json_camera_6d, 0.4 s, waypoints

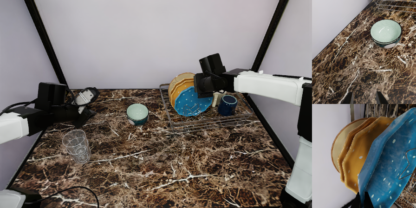R 186 -79 798, -16 -3 99, 12 99 4, 5. L -259 29 696, 36 -3 93, 70 67 -25, 31. Camera 667, 0 -76 -65
{"right": {"position": [0.186, -0.079, 0.798], "rotation": [0.981, -0.121, 0.152, 0.116, 0.992, 0.044], "gripper": 0.005}, "left": {"position": [-0.259, 0.029, 0.696], "rotation": [0.621, -0.737, -0.266, 0.696, 0.675, -0.246], "gripper": 0.031}}

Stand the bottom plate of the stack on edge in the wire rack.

{"right": {"position": [0.182, -0.076, 0.810], "rotation": [0.980, -0.115, 0.160, 0.123, 0.991, -0.043], "gripper": 0.000}, "left": {"position": [-0.259, 0.029, 0.697], "rotation": [0.622, -0.737, -0.265, 0.695, 0.676, -0.247], "gripper": 0.032}}
